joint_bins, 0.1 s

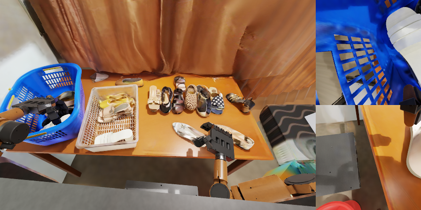R joints 110 -97 1 55 -48 -109 -32, 468 -206 61, 18 53 -83, -63 71 32, 101, tips -93 -62 158, -140 -168 150, -116 -188 147, -37 -90 42, -19 -109 34. L joints 97 95 -110 -113 6 45 -9, 491 626 128, -36 -22 -91, 65 64 -41, 104, tips -94 61 159, -143 172 147, -118 192 145, -37 90 43, -18 109 35. Torso joints 609. Base. Head 4 50. Camera 95 3 797, 64 6 -77, 8 -100 -1

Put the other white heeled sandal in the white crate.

131 132 130 148 123 120 112 170 128 128 128 128 128 128 128 128 128 128 128 128 128 128 128 128 130 127 133 128 122 129 175 128 128 128 128 128 128 128 126 125 128 128 128 128 128 128 128 128 128 128 128 128
